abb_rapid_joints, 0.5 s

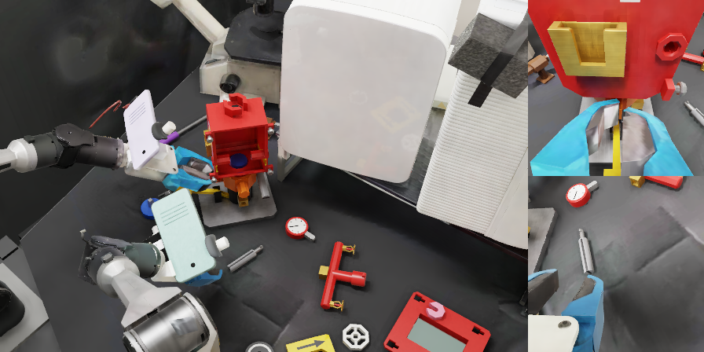R joints 74 94 -56 -49 67 -88, 283 -54 70, 64 -24 -73, -56 -80 -22, 33. L joints -7 90 -53 -76 30 -129, 441 63 99, 62 -60 -50, -70 -72 0, 9. Camera -191 -482 1119, 53 34 -78, 54 -84 0
T_ROB_R: MoveAbsJ [74.2,93.8,-55.6,-48.9,66.6,-88.5], vmax, fine, tool0;
T_ROB_R: g_MoveTo 33.3;
T_ROB_L: MoveAbsJ [-6.5,89.9,-53.5,-75.9,30.0,-129.3], vmax, fine, tool0;
T_ROB_L: g_MoveTo 9.3;

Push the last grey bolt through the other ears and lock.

T_ROB_R: MoveAbsJ [78.7,99.0,-50.5,-60.7,67.0,-90.2], vmax, fine, tool0;
T_ROB_R: g_MoveTo 34.2;
T_ROB_L: g_MoveTo 0.0;
